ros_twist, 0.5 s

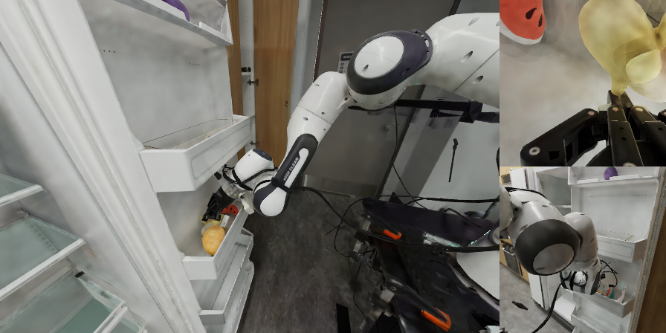R 762 14 68, 60 26 -76, -54 83 -15, 5. Camera 412 369 521, 35 -82 -45, -92 -38 -3

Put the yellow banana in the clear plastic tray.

twist: {linear: {x: 0.000, y: -0.072, z: 0.074}, angular: {x: 0.27, y: -0.03, z: -0.41}}
gripper: {position: 0.000}
